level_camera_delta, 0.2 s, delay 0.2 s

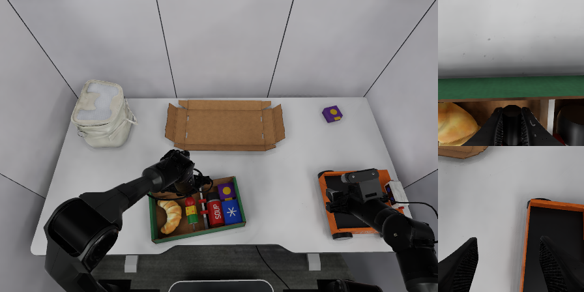R 319 662 234, -11 76 63, 98 0 17, 52. L -94 797 282, 2 100 6, 98 -3 19, 15. Camera 856, 0 87 49, 100 0 0

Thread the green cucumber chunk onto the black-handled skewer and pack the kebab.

R500500499500500500501 L499523500499499501485
